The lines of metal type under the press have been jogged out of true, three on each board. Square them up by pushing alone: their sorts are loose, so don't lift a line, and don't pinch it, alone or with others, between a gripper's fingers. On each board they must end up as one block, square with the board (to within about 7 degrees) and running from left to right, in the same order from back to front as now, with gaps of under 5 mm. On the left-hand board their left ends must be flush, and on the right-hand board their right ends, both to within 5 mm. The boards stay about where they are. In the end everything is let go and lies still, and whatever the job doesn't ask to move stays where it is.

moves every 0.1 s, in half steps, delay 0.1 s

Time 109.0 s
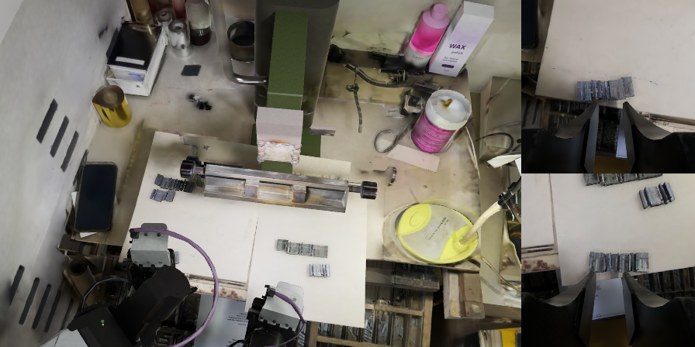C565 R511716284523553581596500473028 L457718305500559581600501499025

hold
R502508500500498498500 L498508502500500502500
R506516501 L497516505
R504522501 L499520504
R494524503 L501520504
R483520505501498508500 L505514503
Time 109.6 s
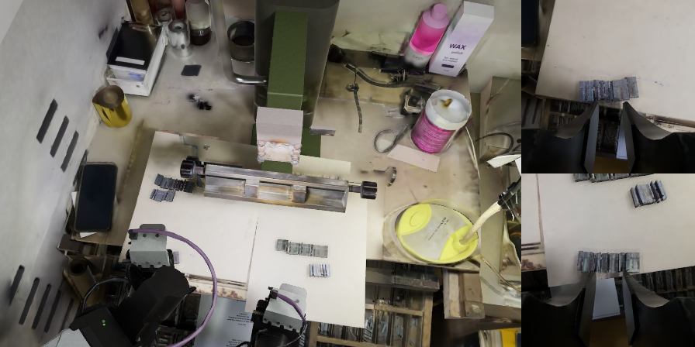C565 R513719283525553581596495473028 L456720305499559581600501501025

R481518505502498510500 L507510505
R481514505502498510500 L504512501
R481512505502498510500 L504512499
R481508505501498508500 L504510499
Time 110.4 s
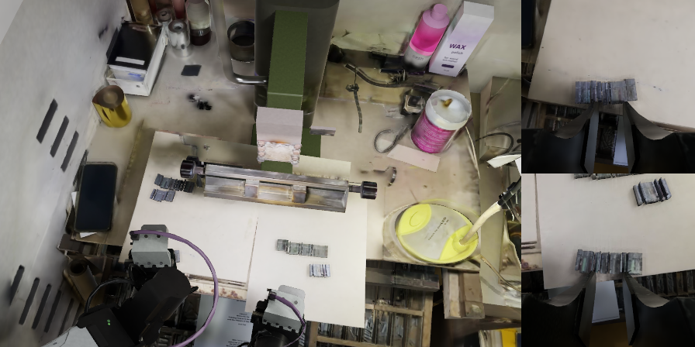C565 R513721284525551582597495474028 L457721307499556583600499501025

R503512516497498507500 L499510518497508505500
R507512517497498509500 L504510522496512503500
R509512515496498509500 L510512523496516503500
R509512515493498507500 L514512522496522503500
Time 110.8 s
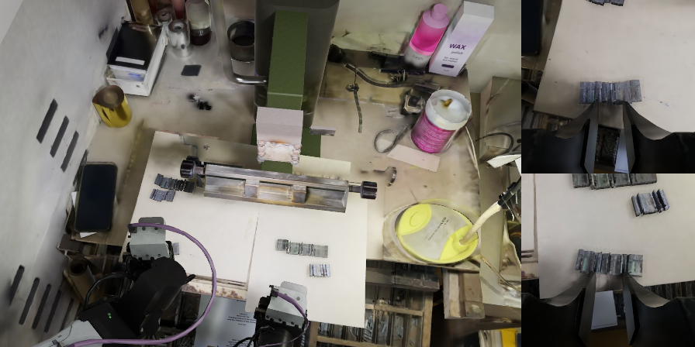C565 R515721287524549584597495475028 L455721311497555583600500504025

R509512515493498505500 L516514520494528503500
R507514515491496506500 L517514517494534503500
R504514513491496506500 L519516515494540503500
R504514513491494508500 L519516515496542503500
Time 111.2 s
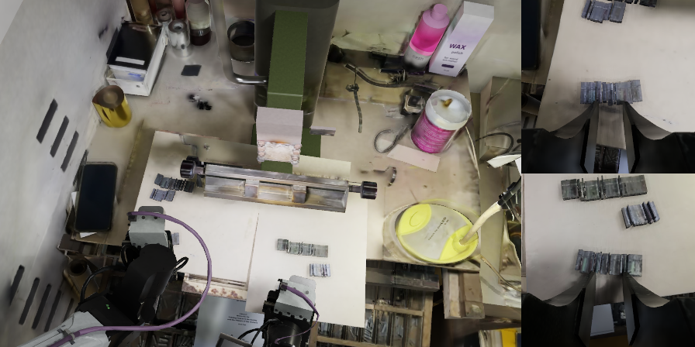C565 R519721290525548584596494474028 L454721316500554584600500499025

R502516514491492508500 L521514517496544503500
R502516514491492508500 L519514517496544503500
R500516514491492508500 L519512517498542502500
R500516512491492508500 L517512517498538502500
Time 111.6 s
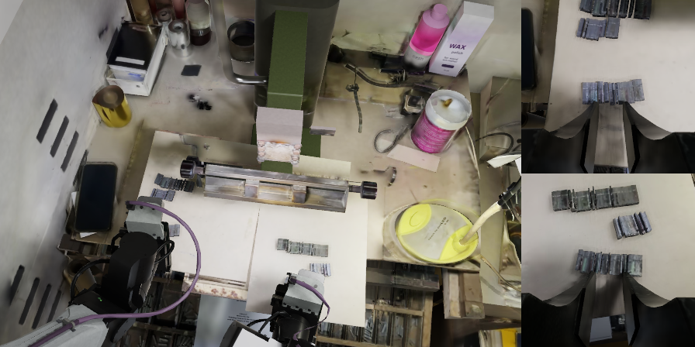C565 R522721293525547585596495474028 L453721321510553584599500489025

R500514512492492510500 L517512517498534502500
R498514511492492510500 L514512520498526502500
R496512509492494512500 L514510522498522502500
R489512506492494512500 L514510522496518503500
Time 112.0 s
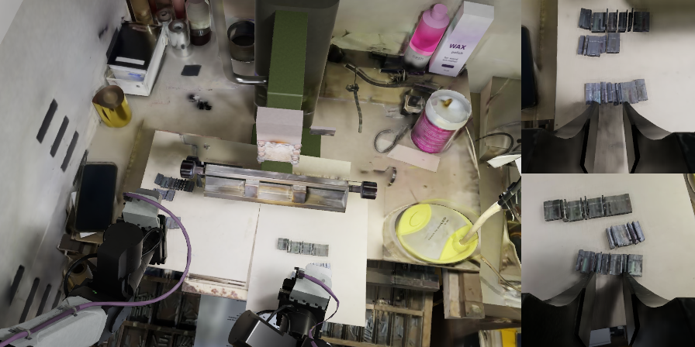C565 R525721295526546585596496473028 L452721326516550585598500482025

R484512503494496513500 L512510520496516503500
R481506493494494511500 L513508516494514503500
R477500486492492512500 L513508514494512501500
R477488484492492512500 L514508508494512501500
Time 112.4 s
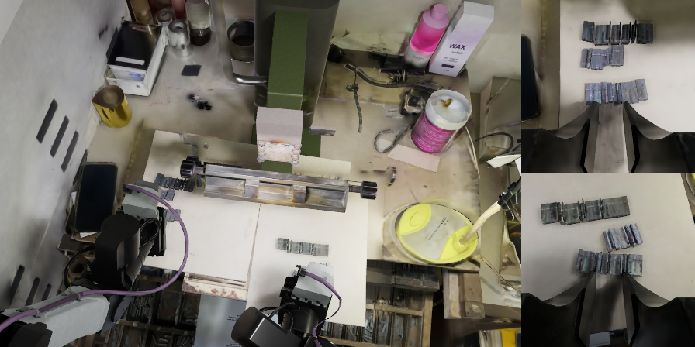C565 R526721295526547585596496473028 L452721330517549585598500480025

R476474482494494509500 L515508503494512501500
R474462488494496511500 L513502492494512501500
R469452495497498515500 L512496486494512503500
R464454515499500516471 L511484482494512503500
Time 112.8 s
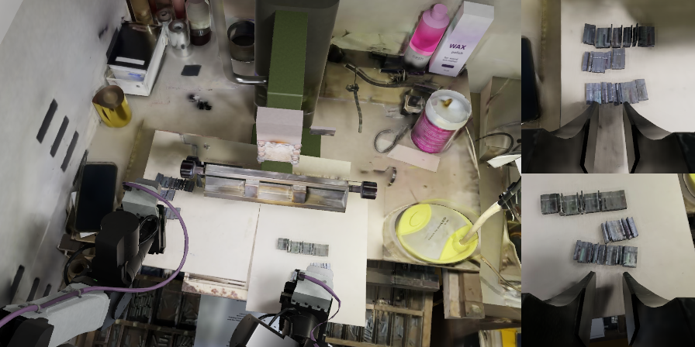C565 R526718293525549584597493475028 L452721330517550585598500480025

R459462530497498515471 L511472480496512501500
R445472555497498515486 L511464484498512500500
R434478575495496515500 L512464488496512501500
R429482570497492519500 L515474491494512501500
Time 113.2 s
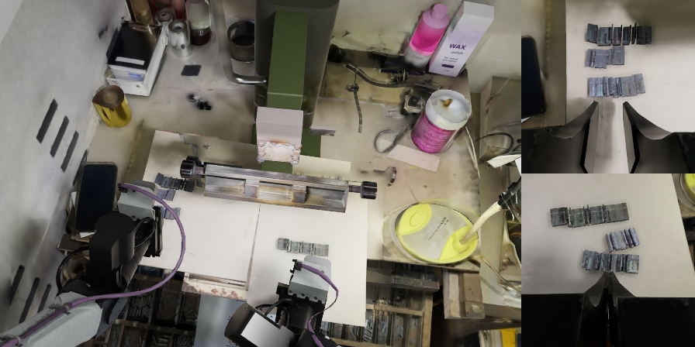C565 R524714296528550582596491473000 L451717328517550585598500480025

R420482575500490522500 L516480501498510500512
R418480576505490526500 L517486505500508500512
R418480578505492526500 L516486507502508500508
R427480568507492525500 L518486509504508497500
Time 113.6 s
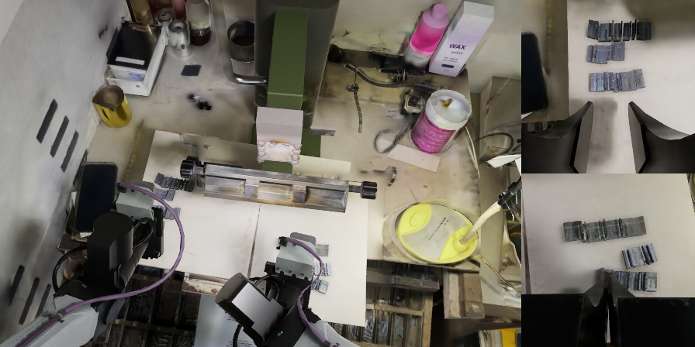C565 R520716303529554579596487473000 L451716327517552584598501480037

R432480561509492525500 L516488511506508497500
R437482556508492523500 L516492511506506497500
R440484553508492523500 L517492513508506497500
R442482551508492523500 L517490513508506497500
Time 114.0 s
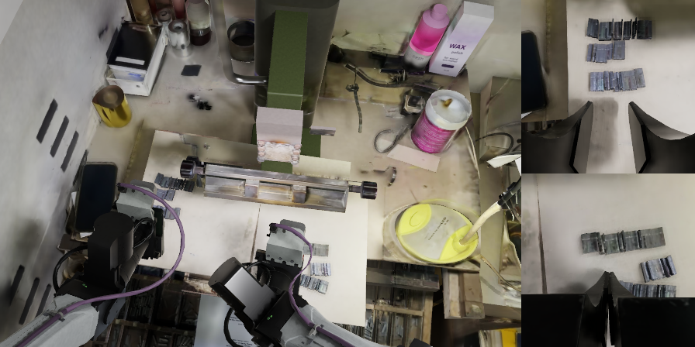C565 R516717308528555578596488475000 L451717327517552584598501480037

R446480550509494525500 L517490513509506496500
R448478548510494525500 L514492512509506496500
R449480546510494523500 L514496510508506497500
R449484544510494523500 L514498508508506497500
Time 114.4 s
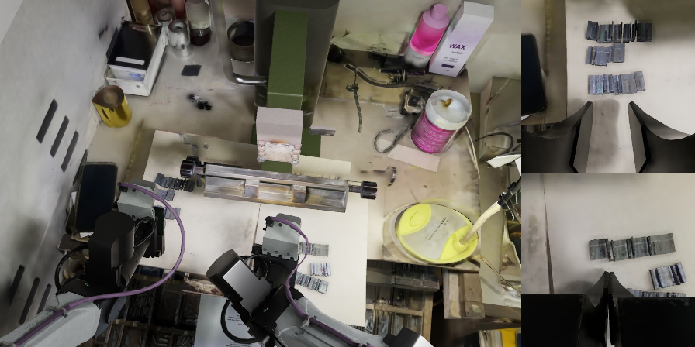C565 R515718310527556578596488475000 L451718327517551584598501480037

R451484541510494523500 L514494508508506497500
R452480541510496523500 L514492508506506497500
R454476539510496523500 L514490508506506497500
R456474536510496523500 L514490508506506497500
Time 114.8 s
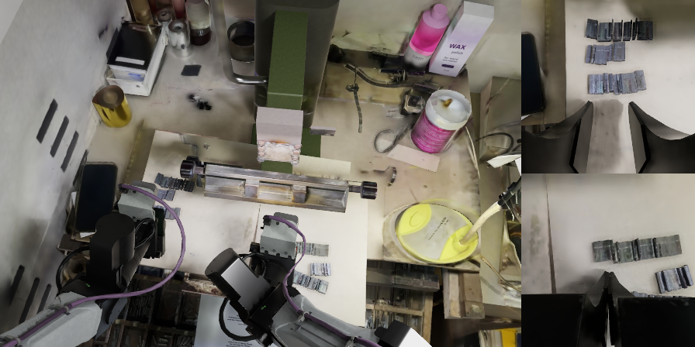C565 R514720311527556578596488476000 L451718327517551584598501480037

R457474534510496523500 L514490508506506497500
R459476534510496523500 L514490508506506497500
R463478531510496521500 L513490506506506497500
R471484521509496515500 L513492504504504497500
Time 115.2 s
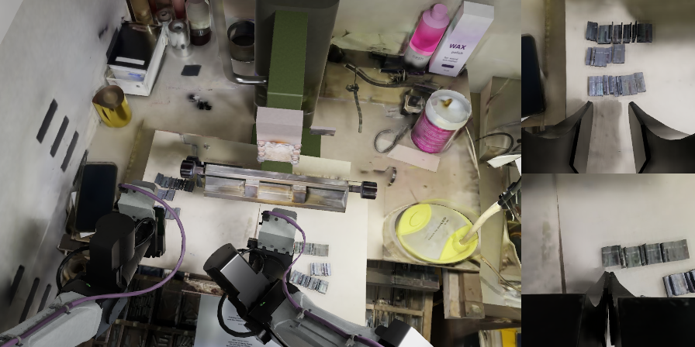C565 R511718313524556579597493476000 L451718328517550585598500480037

R480488514506496509500 L511494502
R489492508503498506500 L506498501
R495494505 L506500499
L504500499
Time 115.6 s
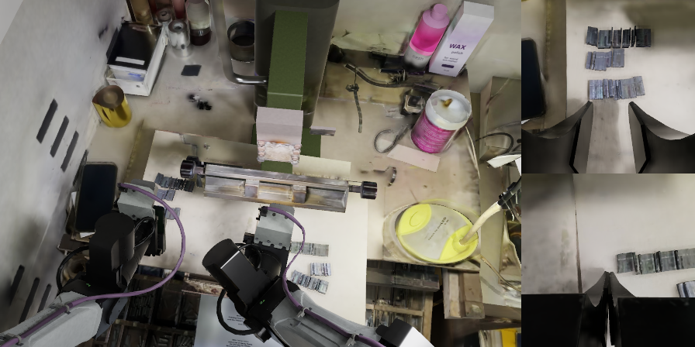C565 R508717315520556581597498477000 L451717329517549586598500480037

L504500499
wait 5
R503504508 L505508503500494500500
R505506517 L508514509500488500500
R505512517 L507520507500490500500
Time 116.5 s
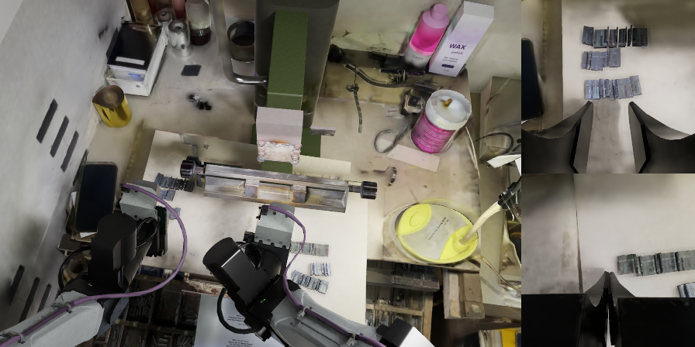C565 R509717316520555581597499477000 L453718328519550585598500478037

R503520516 L498512511504490499500
R497526509 L490502514508490499500
R498528502 L487506508506492501500
R500528498 L486508502504492501500
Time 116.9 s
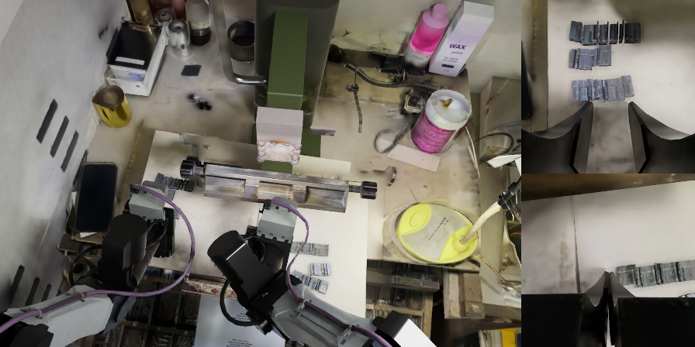C565 R509718319520555581597499476000 L455721329519550585598499479037

R503530493 L486510499502492502500
R504532491 L485510497500492502500
R508534488 L485510497499492504500
R510532486495500497500 L486512499497494505500
